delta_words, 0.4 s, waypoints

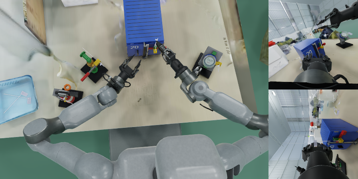R 108 1187 474, -62 1 79, 2 100 -1, 19. L 10 1324 443, 51 31 80, 74 33 -59, 44. Camera 1492, 0 98 20, 100 0 0

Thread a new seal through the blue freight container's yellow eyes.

R down 8 away 1 tipaway 0 close 7 L right 0 open 1
